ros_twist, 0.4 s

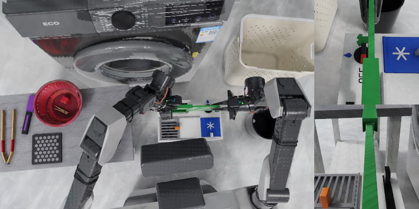R 323 -234 403, 9 85 -51, 99 -11 0, 5. L 342 -64 471, -4 -51 -86, -99 10 -1, 9. Camera 196 25 1400, 17 -2 -99, -14 -99 0

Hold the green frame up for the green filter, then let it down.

right_twist: {linear: {x: 0.008, y: 0.078, z: 0.001}, angular: {x: 0.01, y: 0.01, z: 0.00}}
right_gripper: {position: 0.000}
left_twist: {linear: {x: -0.001, y: 0.001, z: -0.001}, angular: {x: 0.00, y: 0.00, z: 0.00}}
left_gripper: {position: 0.000}
